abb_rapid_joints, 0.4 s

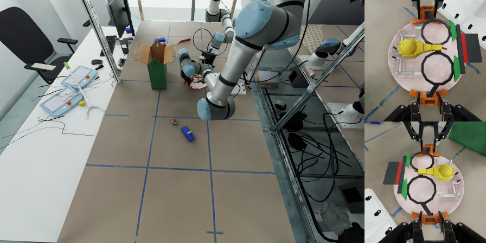R joints 1 -74 115 -70 72 43, 209 -80 61, 30 28 -91, 69 -72 0, 39. L joints -28 -127 -94 -97 -119 64, 362 71 61, -15 -15 -98, -69 73 0, 39. Camera 388 1115 996, 1 -56 -83, -100 -3 1
T_ROB_R: MoveAbsJ [0.5,-73.6,115.3,-70.3,72.4,43.2], vmax, fine, tool0;
T_ROB_R: g_MoveTo 38.7;
T_ROB_L: MoveAbsJ [-28.4,-127.1,-94.1,-96.8,-119.1,63.8], vmax, fine, tool0;
T_ROB_L: g_MoveTo 38.6;

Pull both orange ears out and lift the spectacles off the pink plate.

T_ROB_R: MoveAbsJ [-0.2,-74.5,115.9,-70.2,71.9,43.6], vmax, fine, tool0;
T_ROB_R: g_MoveTo 0.1;
T_ROB_L: MoveAbsJ [-28.9,-127.0,-93.8,-97.0,-119.4,64.2], vmax, fine, tool0;
T_ROB_L: g_MoveTo 0.0;
